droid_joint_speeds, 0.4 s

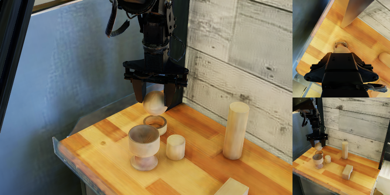R joints 33 43 -18 1 58 -4, 376 242 75, 8 6 -99, 59 -81 0, 38. Camera 31 -148 416, 53 64 -55, 77 -64 0

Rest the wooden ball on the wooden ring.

[-0.01, 0.02, 0.02, 0.00, -0.04, -0.01, 0.51]
